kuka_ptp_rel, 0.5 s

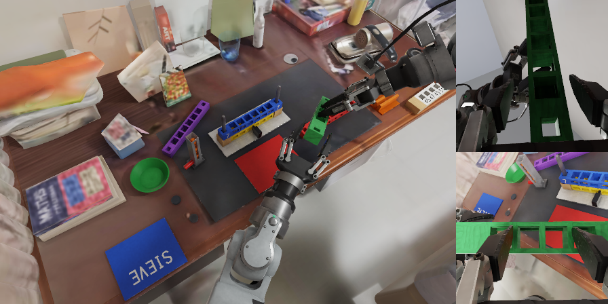R joints -83 -59 41 101 148 -27 -34, 528 -82 275, 33 70 -63, 54 -69 -48, 62. L joints 33 -41 5 -124 127 -9 -7, 484 -29 284, 53 -82 19, 82 56 13, 56. Camera 231 308 814, 47 -22 -86, -44 -90 -1

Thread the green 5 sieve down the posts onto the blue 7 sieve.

R: PTP_REL {A1 0.01, A2 0.05, A3 0.02, A4 0.03, A5 -0.04, A6 0.05, A7 0.02}
R: GRIP(20.8)
L: PTP_REL {A1 -0.78, A2 -1.11, A3 0.59, A4 0.70, A5 0.21, A6 -0.31, A7 0.09}
L: GRIP(0.1)
